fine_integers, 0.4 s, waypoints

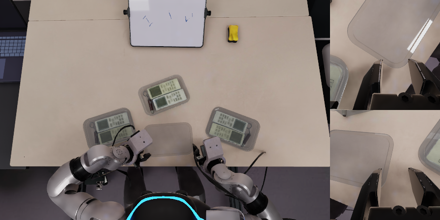R 198 -118 44, 66 29 -70, 28 -95 -14, 35. L 184 67 41, 16 -46 -87, -81 -56 15, 36. Camera 153 -13 846, 21 1 -98, -2 -100 -2
19770,-11783,4375,-26783,-3023,-10877,3534,18407,6699,4105,24504,-12253,5064,3600

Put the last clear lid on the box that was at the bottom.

19430,-10086,4370,-26384,-3322,-11067,3652,18155,7425,4615,24404,-12002,5400,3588
